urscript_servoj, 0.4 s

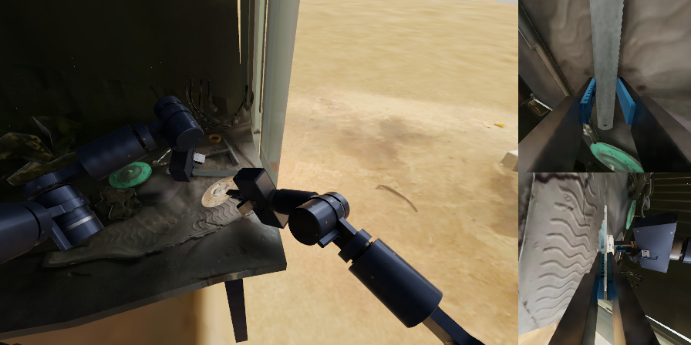R joints 150 -129 50 35 36 -38 61, 593 207 70, 37 82 -44, 2 47 89, 3. L joints -145 -80 141 -68 -25 92 39, 706 389 23, 35 16 -92, -91 -17 -38, 25. Torso joints 549. Base. Head 14 41. Camera 146 21 563, 73 18 -66, 24 -97 0
servoj([2.6140, -2.2446, 0.8674, 0.6097, 0.6262, -0.6554, 1.0707]) # right
rq_move(247) # right
servoj([-2.5336, -1.3992, 2.4658, -1.1895, -0.4368, 1.5976, 0.6816]) # left
rq_move(187) # left
set_torso([0.549])
set_base([0.000, 0.000, 0.0000])
set_head([0.2488, 0.7193])

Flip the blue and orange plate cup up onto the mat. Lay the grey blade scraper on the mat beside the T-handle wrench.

servoj([2.6239, -2.2447, 0.8575, 0.5657, 0.6783, -0.6305, 1.2036]) # right
rq_move(255) # right
servoj([-2.5295, -1.4045, 2.4564, -1.1895, -0.4285, 1.6019, 0.6853]) # left
rq_move(255) # left
set_base([0.000, 0.000, -0.0003])
set_head([0.2476, 0.7163])
